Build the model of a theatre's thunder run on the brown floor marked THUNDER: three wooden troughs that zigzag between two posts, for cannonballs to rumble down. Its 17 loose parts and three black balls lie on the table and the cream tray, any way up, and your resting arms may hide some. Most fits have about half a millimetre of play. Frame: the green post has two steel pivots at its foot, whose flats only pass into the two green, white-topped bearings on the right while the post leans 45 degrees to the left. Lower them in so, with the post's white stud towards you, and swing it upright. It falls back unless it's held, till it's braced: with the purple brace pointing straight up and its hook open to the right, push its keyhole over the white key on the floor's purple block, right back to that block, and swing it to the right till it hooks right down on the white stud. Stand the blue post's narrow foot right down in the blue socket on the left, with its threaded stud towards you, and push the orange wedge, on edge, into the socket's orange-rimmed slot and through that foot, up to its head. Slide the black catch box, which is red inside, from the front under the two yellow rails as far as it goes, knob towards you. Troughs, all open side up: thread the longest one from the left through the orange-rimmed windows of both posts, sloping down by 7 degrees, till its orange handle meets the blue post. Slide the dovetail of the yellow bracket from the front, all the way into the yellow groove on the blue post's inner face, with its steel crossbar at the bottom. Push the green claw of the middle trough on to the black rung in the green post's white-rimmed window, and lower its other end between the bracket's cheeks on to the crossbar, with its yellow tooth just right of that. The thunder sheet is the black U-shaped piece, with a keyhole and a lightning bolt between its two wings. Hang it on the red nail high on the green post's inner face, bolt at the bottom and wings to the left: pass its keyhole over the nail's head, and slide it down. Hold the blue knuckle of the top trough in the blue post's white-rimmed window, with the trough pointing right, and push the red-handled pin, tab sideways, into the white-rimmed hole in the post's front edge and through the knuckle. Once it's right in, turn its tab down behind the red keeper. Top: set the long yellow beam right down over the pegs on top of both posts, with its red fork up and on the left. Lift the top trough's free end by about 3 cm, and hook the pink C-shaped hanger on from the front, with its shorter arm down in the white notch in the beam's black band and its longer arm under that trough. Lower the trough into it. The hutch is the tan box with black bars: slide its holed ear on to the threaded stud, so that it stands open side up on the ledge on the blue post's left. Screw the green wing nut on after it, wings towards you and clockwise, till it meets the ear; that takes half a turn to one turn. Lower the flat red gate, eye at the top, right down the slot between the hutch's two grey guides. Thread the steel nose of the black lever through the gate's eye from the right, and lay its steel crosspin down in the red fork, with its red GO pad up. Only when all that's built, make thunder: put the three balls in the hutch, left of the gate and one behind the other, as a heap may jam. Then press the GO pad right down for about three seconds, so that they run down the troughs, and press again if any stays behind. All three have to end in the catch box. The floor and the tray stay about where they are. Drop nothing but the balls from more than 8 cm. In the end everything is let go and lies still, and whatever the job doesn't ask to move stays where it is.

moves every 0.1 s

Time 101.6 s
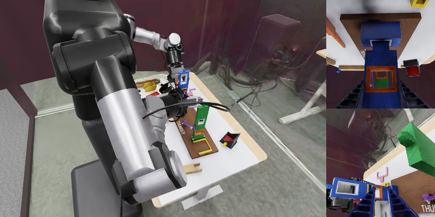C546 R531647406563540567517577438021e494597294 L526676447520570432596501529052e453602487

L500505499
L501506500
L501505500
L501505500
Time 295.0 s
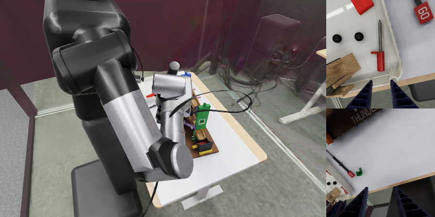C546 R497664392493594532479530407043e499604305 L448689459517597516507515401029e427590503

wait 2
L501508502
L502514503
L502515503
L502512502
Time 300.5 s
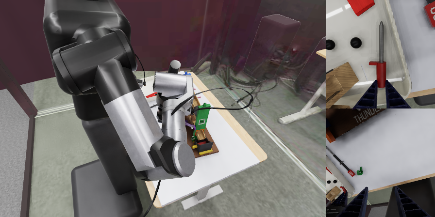C546 R498663393493594533484531406043e501603307 L449697461516597516507515401014e427593502

R518490513502487495500 L501479499
R521488516502483494500 L510475493498499499490
R522487515502483494500 L518473488497499498490
R519489512502485494500 L527476484496499496490
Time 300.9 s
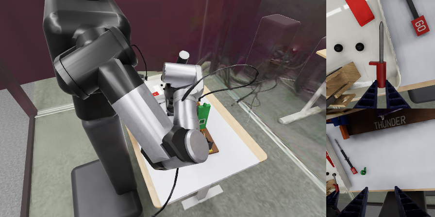C546 R506658399492594534509534407043e510601313 L454687458517598514508513401014e429590504

R516491509501487495500 L528481483495498497490
R513493508501488496500 L529483483494497497490
R512493508501489496500 L530482482494497496490
R511494507501489496500 L530482482493497496490
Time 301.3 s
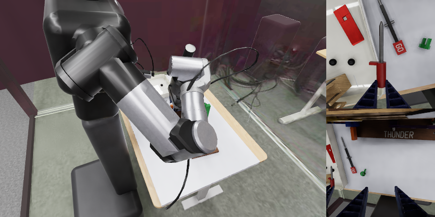C546 R511655403492594534528535410043e515598317 L465680451520598507513504401014e434588504

R511494506502488496500 L530482481493497497490
R506497503501493498500 L520489489496499498490
R507497503501494497500 L520487489495499497490
R508495504501490496500 L522483486492497497490
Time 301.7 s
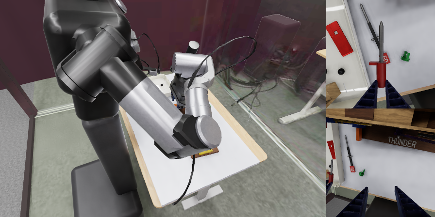C546 R514653404492593535541535416043e518596319 L474674446523597500516496401014e438587504

R510494505501488496500 L530479486492496496490
R507497503500493498500 L519487492495497498490
R506498502500493497500 L520486493494497497490
R506497503501490496500 L524483492492496497490
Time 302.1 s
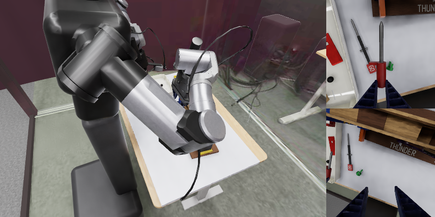C546 R517651406492593535554533423043e520594321 L482668442527596491520485403014e440583506

R508496504502489496500 L531478492491496496490
R506498502501493498500 L520487496494498498490
R506498502500492497500 L521487500495497498490
R508497504501488496500 L526484499492496498490
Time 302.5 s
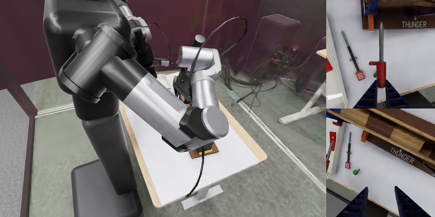C546 R520650407492593535566532432043e522592322 L491661439529594482524474406014e441578507

R508496504501489496500 L528483501493496496490
R509497504502488495500 L521488503495497497490
R509497505502484494500 L516491501495498499490
R511497505502482494500 L511495502
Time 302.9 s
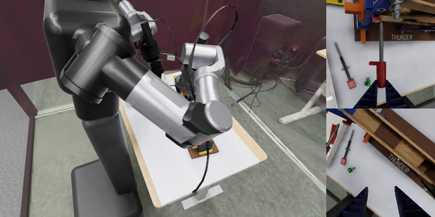C546 R523648409491593536581528449043e524590324 L499656439533591476526467409014e441575508

R511497506502482494500 L505499502
R510498506502483493500
R509499506503483493500e502500506
R510500507503483494500e501501506
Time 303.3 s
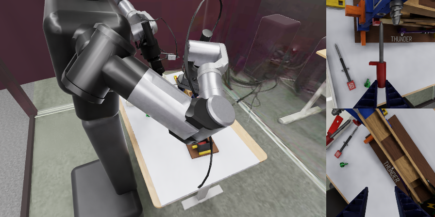C546 R527648412491592537594520473043e526588326 L500656440533591476526466410014e442574508

R511501507502483494500
R511501509502483493500
R509502510502483493500
R509503510502484494500
